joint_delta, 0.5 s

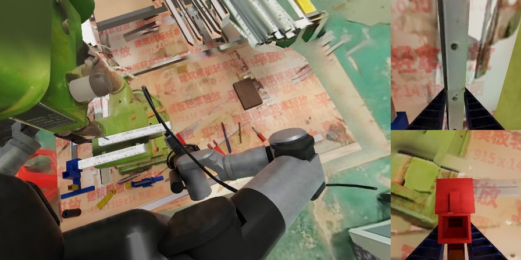R joints -29 -57 76 -125 2 63 -13, 276 -160 14, 53 15 -83, 28 -96 0, 31. L joints -64 35 -66 -58 68 69 54, 442 168 17, 7 -1 -100, -6 -100 1, 31. Camera 74 -247 843, 31 1 -95, -31 -94 -11

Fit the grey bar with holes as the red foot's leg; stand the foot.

R542436493410562469483469 L602700560200509442350469
